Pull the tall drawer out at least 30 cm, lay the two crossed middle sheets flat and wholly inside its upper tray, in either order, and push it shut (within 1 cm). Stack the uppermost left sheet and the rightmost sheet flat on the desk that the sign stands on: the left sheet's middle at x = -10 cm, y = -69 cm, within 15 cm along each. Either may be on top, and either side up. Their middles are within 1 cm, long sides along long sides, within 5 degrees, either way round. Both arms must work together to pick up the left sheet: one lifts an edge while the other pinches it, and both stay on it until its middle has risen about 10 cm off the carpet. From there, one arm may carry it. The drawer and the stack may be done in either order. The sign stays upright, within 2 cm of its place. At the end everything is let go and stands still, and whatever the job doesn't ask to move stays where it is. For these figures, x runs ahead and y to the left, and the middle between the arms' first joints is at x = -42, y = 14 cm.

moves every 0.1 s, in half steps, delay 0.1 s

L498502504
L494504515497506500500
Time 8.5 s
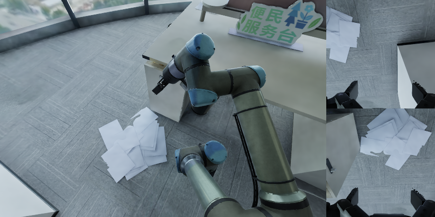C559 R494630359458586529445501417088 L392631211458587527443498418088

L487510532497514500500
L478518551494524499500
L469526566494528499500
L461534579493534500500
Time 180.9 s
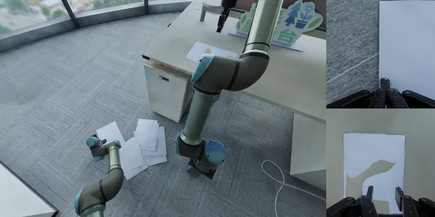C559 R582615450500600499548501588040 L349839356485595526586500550000

L506506498
L502502503
L504504502
L504504502
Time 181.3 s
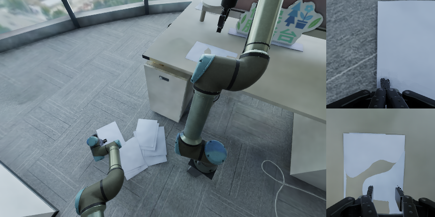C559 R582615450500600499548501588040 L350839356485595526586500550000

L506508498
L504506499
L504506499
L504506499
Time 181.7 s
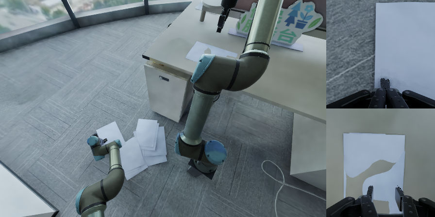C559 R582615450500600499548501588040 L351839357485596525586500550000

L503506498
L502506499
L500506497
L500506497
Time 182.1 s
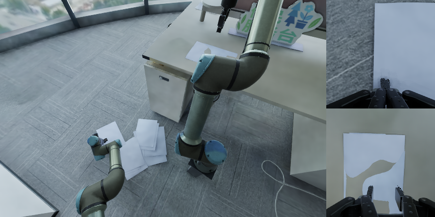C559 R582615450500600499548501588040 L351839357485596525586500550000

L501508494
L501506494
L502506496
L500504497
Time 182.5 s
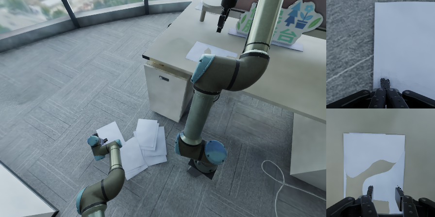C559 R582615450500600499548501588040 L351840356485596525586500550000

hold
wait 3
L500502500
L500504500
hold
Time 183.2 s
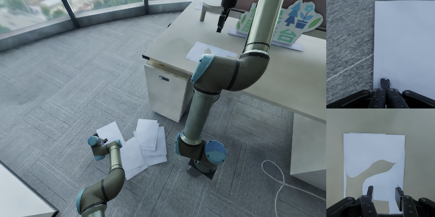C559 R582615450500600499548500588040 L351840357485596525586500550000

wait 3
L502504499
L502506499
L502506499
L500506497
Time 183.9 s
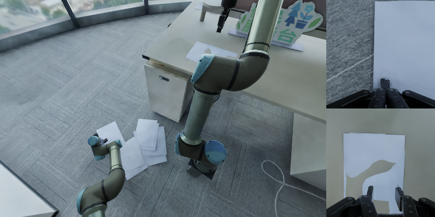C559 R582615450500600499548500588040 L351840357485595525586500550000

L500500500
L500500500
L502490496
L502490496
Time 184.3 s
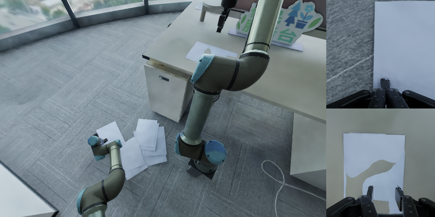C559 R582615450500600499548500588040 L351840356485596525586500550000

L500492500
L496492505
L496492505
L481490492
L451490464
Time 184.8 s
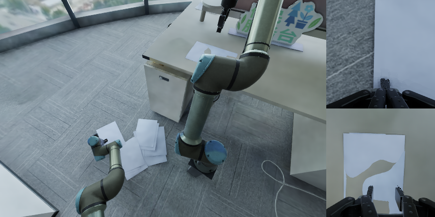C559 R582615450500600499548500588040 L351840356485596525586500550000

L438490451
L459492468
L487494492
L498494504
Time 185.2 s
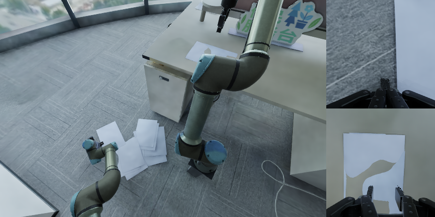C559 R582615450500600499548500588040 L344839349485596525586501551000

L498494504
L498494504
L498494504
L498494504
L500496503
hold
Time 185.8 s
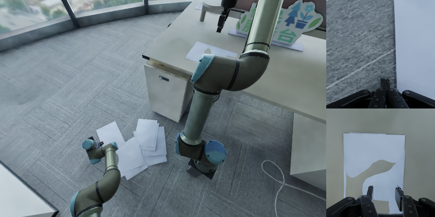C559 R582615450500600499548500588040 L343839349485596525586500550000

hold
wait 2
L500502500
L500504500
L500506500
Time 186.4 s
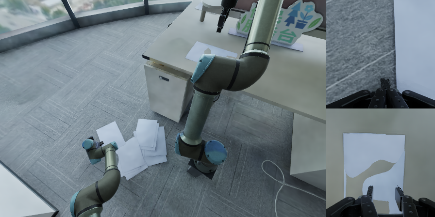C559 R582615450500600499548500588040 L343838350485596525586500550000

L502512496
L502512496
L502510496
L500510497
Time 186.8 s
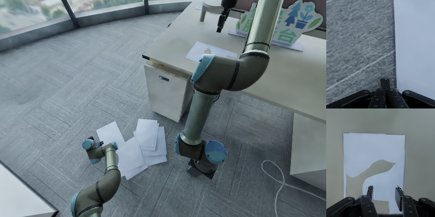C559 R582615450500600499548500588040 L343839350485596525586500550000

L500510497
L500510497
L502508496
L502506496
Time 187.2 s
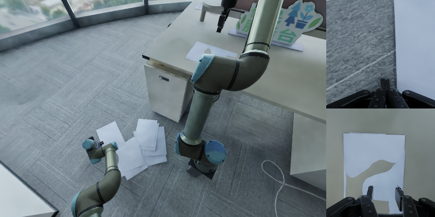C559 R582615450500600499548500588040 L343840350485596525586500550000

L502504496
L500504497
hold
hold
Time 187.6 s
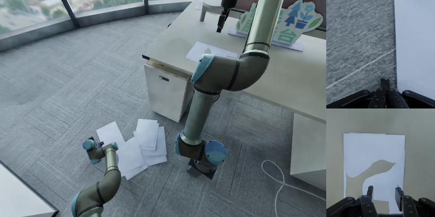C559 R582615450500600499548500588040 L343840350485596525586500550000

L500502497
hold
hold
hold
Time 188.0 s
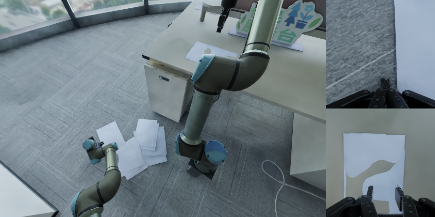C559 R582615450500600499548500588040 L343840349485596525586500550000

hold
L506500505
L511500512
L511500512
L514500512
L513502510
L514502512
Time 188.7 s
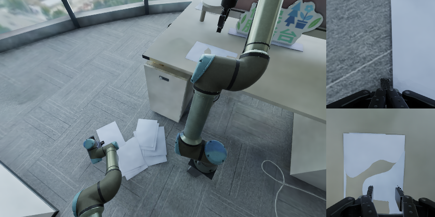C559 R582615450500600499548500588040 L345840351485596525586500551000

L512500513
L512500509
L513502510
L512502509
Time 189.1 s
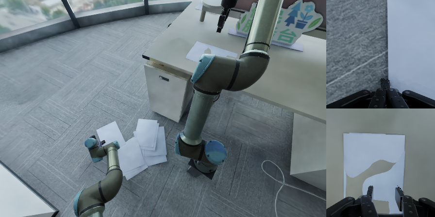C559 R582615450500600499548500588040 L346840353485596525586500551000

L513502510
L510502507
L510502507
L509502506
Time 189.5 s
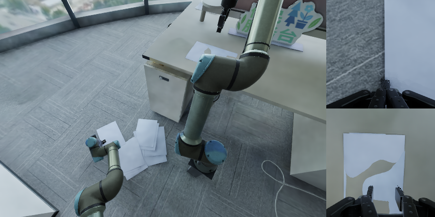C559 R582615450500600499548500588040 L348840354485596525586500550000

L509502506
L509502506
L506502505
L506502505
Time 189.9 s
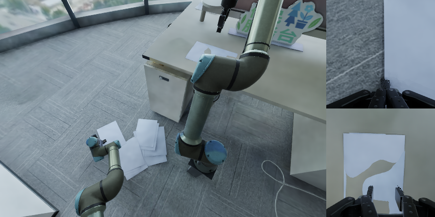C559 R582615450500600499548500588040 L349840355485596525586500550000

L506504505
L509502506
L509502506
L509502506
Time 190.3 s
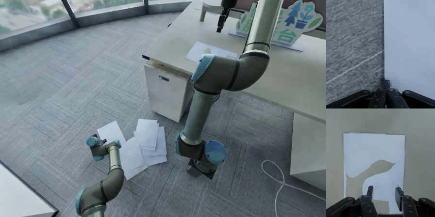C559 R582615450500600499548500588040 L349840355485596525586500551000

L509502506
L509502506
L508502504
L506502505
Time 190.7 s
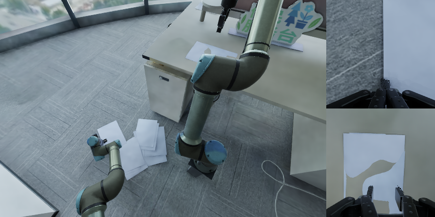C559 R582615450500600499548500588040 L350840356485596525586500551000

L505502504
L504502502
L504502502
L504502502
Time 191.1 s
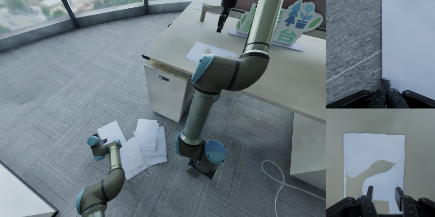C559 R582615450500600499548500588040 L350840356485596525586500550000

L504502502
L503502500
L503502500
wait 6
L505502504
L508502504
L509502506
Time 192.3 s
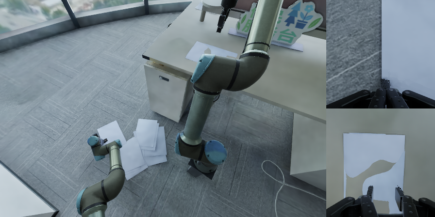C559 R582615450500600499548500588040 L351840357485596525586500551000

L508502504
L509502506
L508502504
L505502504
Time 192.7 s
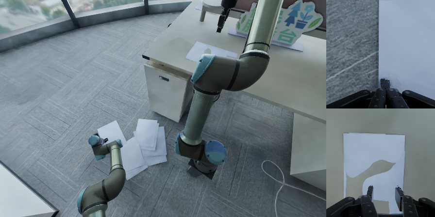C559 R582615450500600499548500588040 L352840358485596525586500551000

L505502504
L506502505
L507502502
L507502502
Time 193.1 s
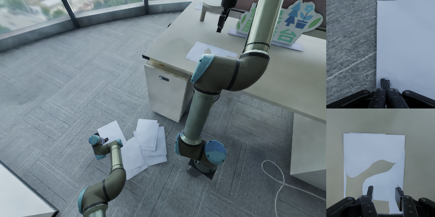C559 R582615450500600499548500588040 L352840359485596525586500551000

L507502502
L508502504
L506502505
L505502504
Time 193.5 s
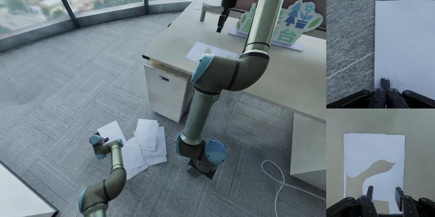C559 R582615450500600499548500588040 L353840359485596525586500551000

L505502504
L506502501
L504502502
L503502500
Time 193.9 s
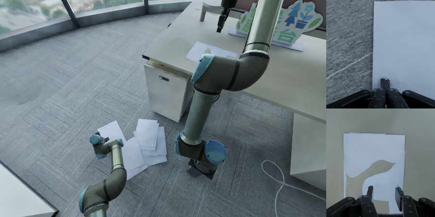C559 R582615450500600499548500588040 L354840360485596525586500551000

hold
hold
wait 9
L486500485
L457494460
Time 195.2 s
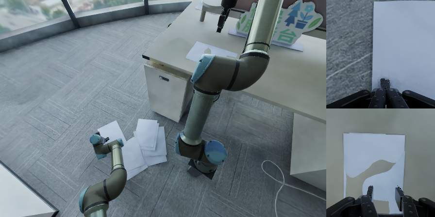C559 R582615450500600499548500588040 L354840360485596525586500551000

L442490446
L456492461
L470492477
L455492464
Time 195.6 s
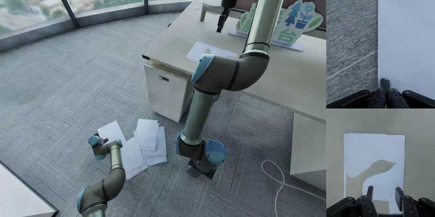C559 R582615450500600499548500588040 L347840353485596524586500550000

L494492502
L498492504
L500494503
L498492507
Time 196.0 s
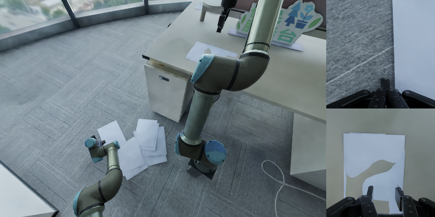C559 R582615450500600499548500588040 L347839352485596525586500551000

L498494504
hold
L502504496
hold
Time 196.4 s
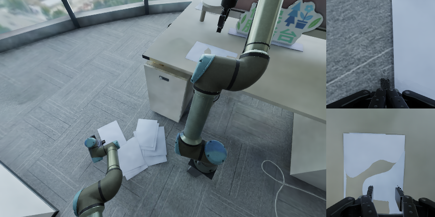C559 R582615450500600499548500588040 L347839353485596525586500550000

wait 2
L498502501
L498506501
L500510500
L502518493
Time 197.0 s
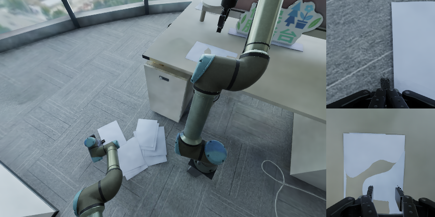C559 R582615450500600499548500588040 L346839354485595526586500550000

L505514496
L506510498
L509508498
L509508498
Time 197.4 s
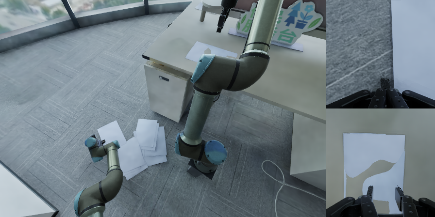C559 R582615450500600499548500588040 L347839354485596525586500550000

L507506500
L505502504
L507504502
L507506500
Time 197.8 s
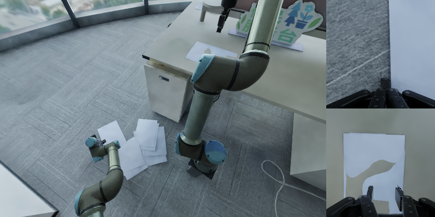C559 R582615450500600499548500588040 L348839355485595526586500550000

L508508497
L506508498
L507504502
L505502504
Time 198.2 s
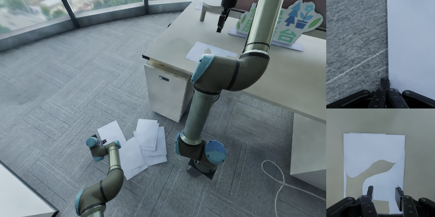C559 R582615450500600499548500588040 L349839355485595526586500550000

L509508498
L506508498
L506508498
L504506499
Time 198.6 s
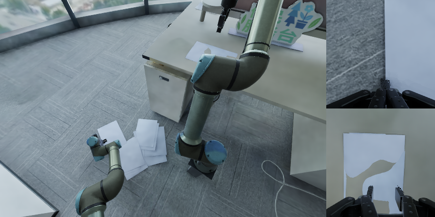C559 R582615450500600499548500588040 L349839356485595526586500550000

L506508498
L505508496
L505508496
L505508496
